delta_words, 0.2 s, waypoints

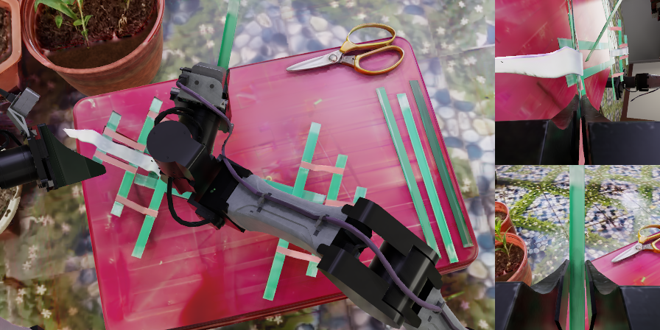R -43 861 401, 26 4 97, 97 -2 -26, 16. L -240 937 274, 87 29 39, 39 -90 -21, 2. Camera 1036, 0 96 28, 100 0 0

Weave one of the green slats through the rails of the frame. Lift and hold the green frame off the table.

R left 9 down 32 near 23 tipnear 6 tipleft 1 close 16 L right 0 tipaway 0 close 2
